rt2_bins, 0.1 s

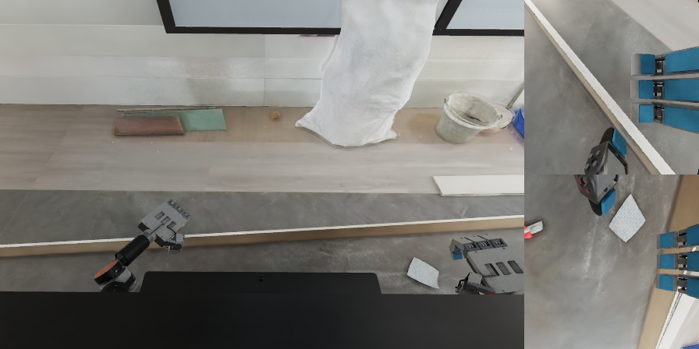R 320 -610 171, -17 -30 -94, -84 55 -2, 82, tips -100 -51 144, -126 -150 145, -99 -167 142, -71 -183 139. L 477 332 69, -11 49 -86, 99 5 -10, 17, tips -100 70 133, -89 99 125, -62 113 122, -35 126 114. Base. Camera 131 -2 953, 59 0 -81, 1 -100 0

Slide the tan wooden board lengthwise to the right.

0 128 128 128 128 128 128 100 128 128 128 128 128 128 128 128 128 128 128 128 128 128 128 128 128 128 209 128 128 128 128 128 128 128 128 128 128 128 128 128 128 128
